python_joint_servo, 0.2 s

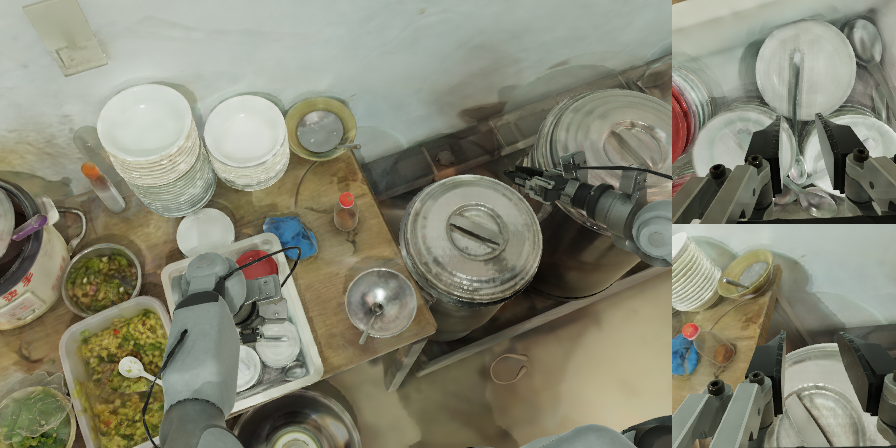R joints -148 9 118 118 117 -27 11, 530 -345 228, 81 31 -50, 12 -92 -37, 36. L joints 103 64 -48 -92 -60 0 57, 481 230 108, -2 -9 -100, -96 27 0, 22. Camera 162 212 1280, 36 -17 -92, -42 -91 0
right.servo_j([-2.589, 0.163, 2.060, 2.053, 2.047, -0.473, 0.196])
right.gripper.move(0.036)
left.servo_j([1.802, 1.124, -0.839, -1.598, -1.047, -0.009, 0.987])
left.gripper.move(0.022)

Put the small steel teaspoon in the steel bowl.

right.gripper.move(0.037)
left.servo_j([1.833, 1.120, -0.847, -1.594, -1.031, 0.001, 0.967])
left.gripper.move(0.023)
